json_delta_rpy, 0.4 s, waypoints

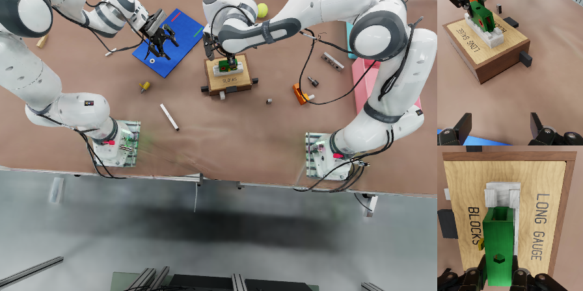R 354 -29 128, -4 -26 -96, 97 23 -11, 29. L 394 258 126, -27 -62 -73, -92 39 0, 73. Camera -246 9 1035, 22 1 -98, 6 -100 0

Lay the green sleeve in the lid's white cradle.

{"right": {"position": {"x": 4.1, "y": 0.4, "z": -3.3}, "rotation": {"roll": -0.2, "pitch": -1.7, "yaw": 0.4}, "grip": 0.00}, "left": {"position": {"x": 0.0, "y": 0.1, "z": -0.1}, "grip": 0.87}}
